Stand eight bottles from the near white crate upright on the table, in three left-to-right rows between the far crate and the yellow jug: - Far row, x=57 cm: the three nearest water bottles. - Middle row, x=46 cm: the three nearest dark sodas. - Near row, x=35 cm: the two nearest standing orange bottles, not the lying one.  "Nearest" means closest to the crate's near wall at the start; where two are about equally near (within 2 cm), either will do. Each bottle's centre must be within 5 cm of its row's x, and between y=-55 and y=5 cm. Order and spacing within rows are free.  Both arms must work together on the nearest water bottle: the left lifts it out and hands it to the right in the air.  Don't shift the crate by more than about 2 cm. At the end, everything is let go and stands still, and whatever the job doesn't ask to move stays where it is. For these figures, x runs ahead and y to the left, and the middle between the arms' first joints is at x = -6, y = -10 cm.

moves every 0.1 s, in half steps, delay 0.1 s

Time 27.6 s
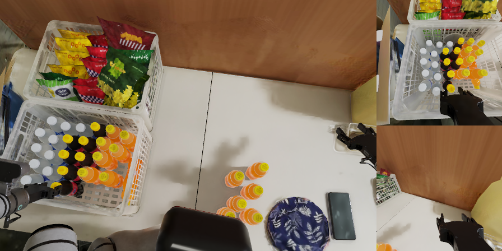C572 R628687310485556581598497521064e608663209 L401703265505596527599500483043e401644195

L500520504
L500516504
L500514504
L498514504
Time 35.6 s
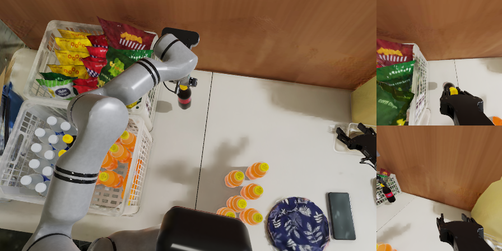C572 R628687310485556581598497521064e608663209 L501699350506596526598500480027e465604289

L501534508
L501528506
L500524504
L499520506
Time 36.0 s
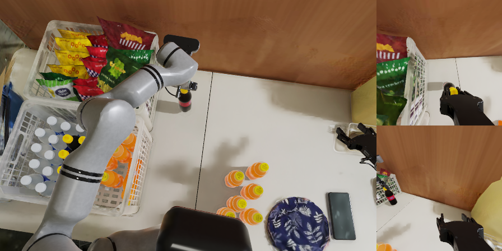C572 R628687310485556581598497521064e608663209 L502706351506596526598500480027e466609290

L499516506
L501514506
L501512506
L501508506
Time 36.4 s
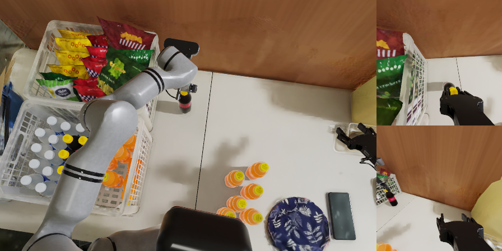C572 R628687310485556581598497521064e608663209 L502709351506596526598500480027e467611290

L499506506
L501506506
L499504506
L498500504
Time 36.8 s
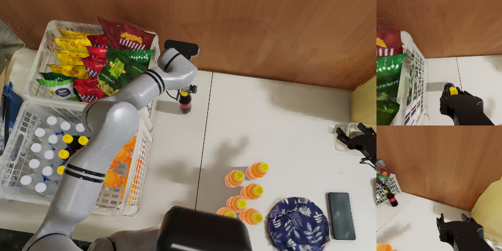C572 R628687310485556581598497521064e608663209 L502710351506596526598500481027e467612290

L498500504
L498500504
L498500504
hold
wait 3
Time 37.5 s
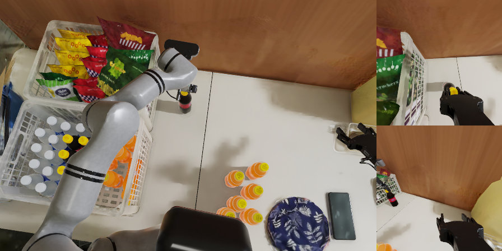C572 R628687310485556581598497521064e608663209 L502710351506596527598500480027e467613290

L500502502500500500517
L500502500500500500517
L500500498500500500514
L502498496
L500476496
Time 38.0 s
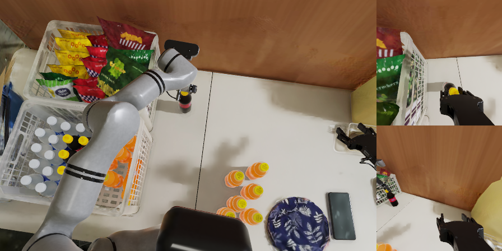C572 R628687310485556581598497521064e608663209 L501710352505596527598500480042e466611290

L501458490
L499430488
L494416483
L479400470
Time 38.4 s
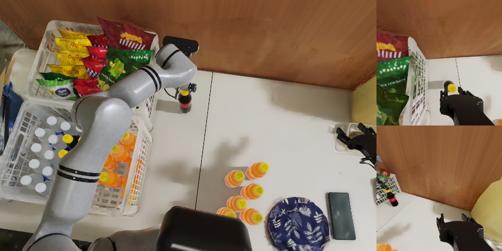C572 R628687310485556581598497521064e608663209 L500699349505596527598501480042e462602289

L467394455502502498500
L457414458
L456436466504502498500
L452460461
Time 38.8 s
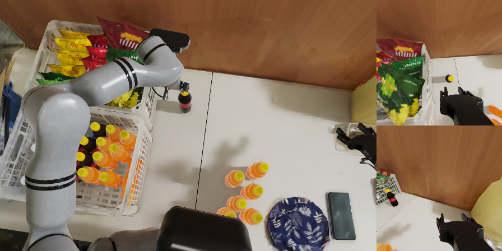C572 R628687310485556581598497521064e608663209 L492684339506596527598500478042e452586284

L449470459
L445480457502502500500
L446486459
L446490459502502498500
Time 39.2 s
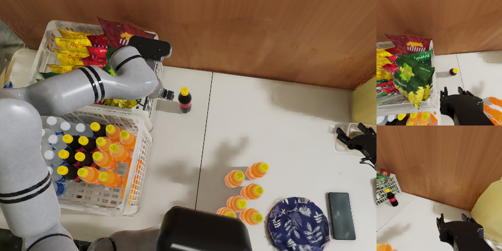C572 R628687310485556581598497521064e608663209 L481681330506596528597501477042e440578277

L446492459
L443494458502502498500
L441496458
L441496458502502500500
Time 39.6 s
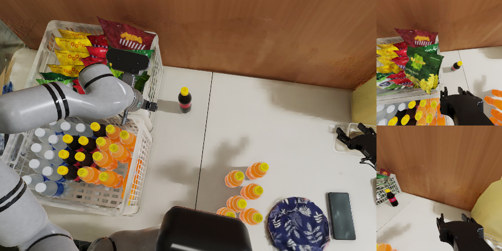C572 R628687310485556581598497521064e608663209 L470680322507596528597500474042e429574270

L441496458
L443496458502500498500
L443498458502502498500
L443498456
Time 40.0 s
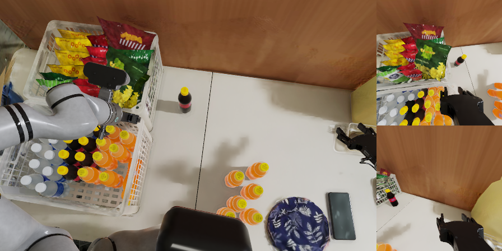C572 R628687310485556581598497521064e608663209 L458680313508595529596500472042e419572260

L443498456502500498500
L441496456
L441496456502500498500
L441498456502500500500
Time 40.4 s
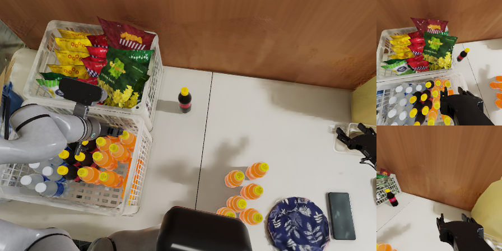C572 R628687310485556581598497521064e608663209 L447680304509595530596500470042e409572247

L441498456502500500500
L443498456
L443498454502498498500
L443500452
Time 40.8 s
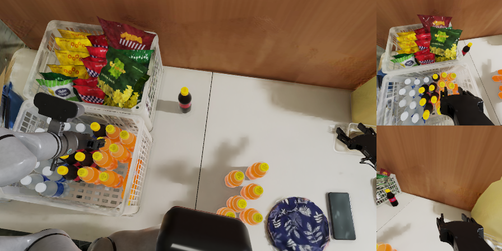C572 R628687310485556581598497521064e608663209 L435680295509595531595501468042e403575232

L443500454500498496500
L445498453
L443498456502498498500e489540411
L443498456e493546412
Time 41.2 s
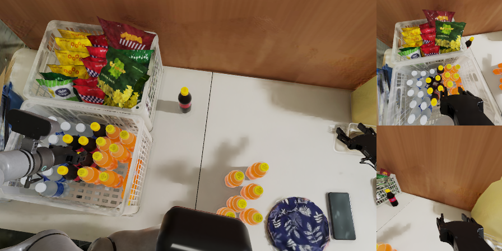C572 R628687310485556581598497521064e608663209 L423680285510595530594501467042e401580215

L448496459
L448500461504498496500
L445506457
L448520463
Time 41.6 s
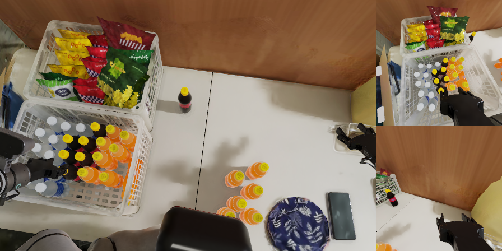C572 R628687310485556581598497521064e608663209 L411681277511594532594501466042e400587202

L453534469500498498500
L468548485
L482550502
L493538509
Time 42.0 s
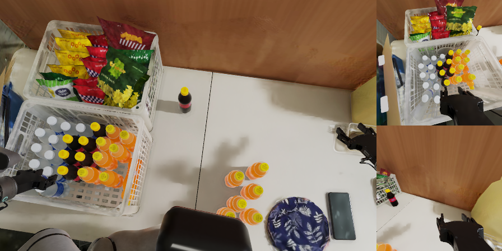C572 R628687310485556581598497521064e608663209 L403690272511594531594500467042e400592198

L497530512e483522510
L503528514e483520512
L508524515
L507518513
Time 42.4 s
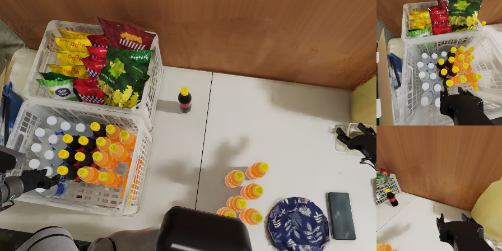C572 R628687310485556581598497521064e608663209 L402696274511594531594500467042e397595201

L507514509
L507512507
L505510508
L505510508
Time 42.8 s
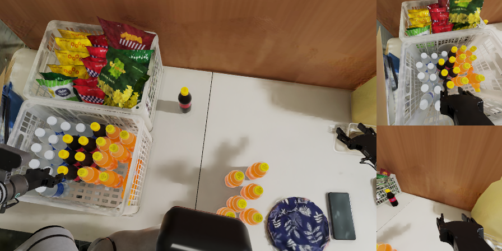C572 R628687310485556581598497521064e608663209 L403699275511594531594500467042e395596203

L505510508
L505510508
L505504506
L502500504
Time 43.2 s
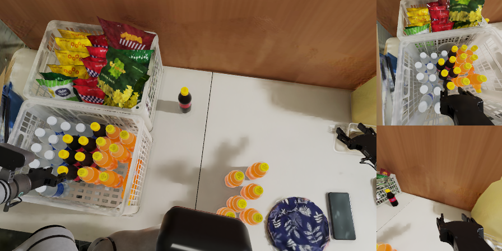C572 R628687310485556581598497521064e608663209 L403701276511594531594500467042e394597204

L502498504
L502498504
L504498504
L502498502
L502498502
L504500502
L504500502
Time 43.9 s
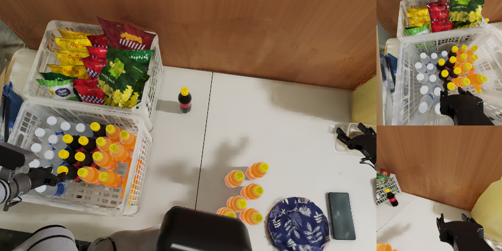C572 R628687310485556581598497521064e608663209 L403701276511594532594500466042e394597204

L504500502
L504498502
L504498502
L504498502
L504500502
L504500502
L504500502
L504498502
L504498502
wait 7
L502514504
L503524508
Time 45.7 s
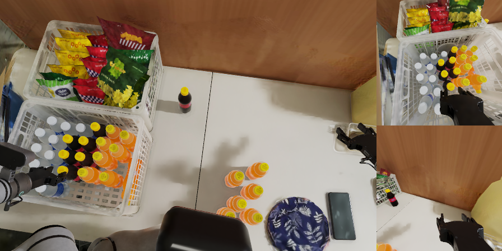C572 R628687310485556581598497521064e608663209 L404702276512594531594499467042e394597205

L503524514
L499516514
L499512512
L499512510
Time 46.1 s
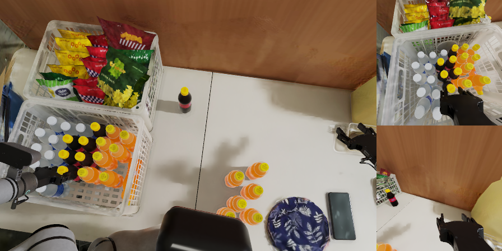C572 R628687310485556581598497521064e608663209 L405706277512594531594499467042e392599208

L499512510
L499512510
L499512510
L499508508
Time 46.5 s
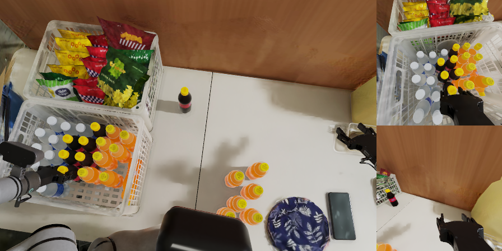C572 R628687310485556581598497521064e608663209 L405709278512594531594499467042e391601209

L499504506
L498502504
L498500504
L498500504
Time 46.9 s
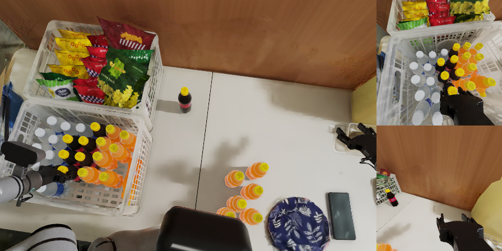C572 R628687310485556581598497521064e608663209 L405710279512594531594500467042e390602210

L496500502
hold
hold
hold
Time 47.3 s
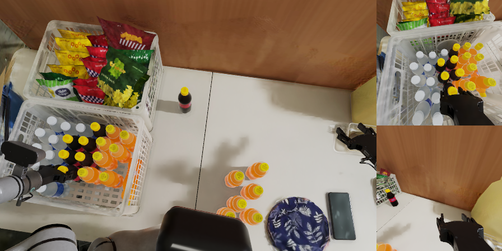C572 R628687310485556581598497521064e608663209 L405710279512594532594500466042e390602210

hold
L498500502502500500460
L500500502502502500460
L500500500500500500470
L500500500500500500473
